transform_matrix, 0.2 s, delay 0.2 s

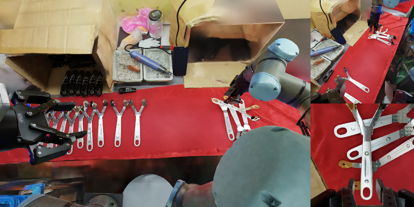R 491 -319 84, -8 17 -98, -95 28 13, 41. L 274 179 436, 33 -52 -78, -84 -54 1, 71. Camera 177 -1 788, 37 2 -93, 2 -100 -1
right matrix: -0.298 -0.951 -0.082 0.491 -0.944 0.281 0.174 -0.319 -0.143 0.129 -0.981 0.084; gripper: 0.041
left matrix: 0.428 -0.840 0.333 0.274 -0.656 -0.542 -0.525 0.179 0.622 0.006 -0.783 0.436; gripper: 0.071

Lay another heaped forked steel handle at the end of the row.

right matrix: -0.297 -0.952 -0.073 0.484 -0.943 0.280 0.183 -0.307 -0.154 0.123 -0.980 0.046
left matrix: 0.429 -0.840 0.332 0.274 -0.656 -0.542 -0.525 0.179 0.622 0.007 -0.783 0.436; gripper: 0.070
